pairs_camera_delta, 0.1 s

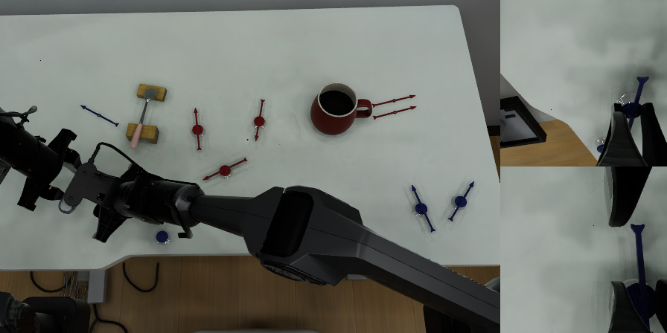R -269 68 848, -53 9 84, 36 -87 33, 23. L -313 35 808, 31 45 84, 36 -87 33, 40. Camera 855, -1 -35 -94

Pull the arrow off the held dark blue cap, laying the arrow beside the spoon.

R: position x=+0 y=+0 z=-2 rotation rx=+0.1 ry=-0.1 rz=+0.0 grip=-11 | L: position x=+0 y=+6 z=+23 rotation rx=+0.6 ry=-0.1 rz=+0.1 grip=-11
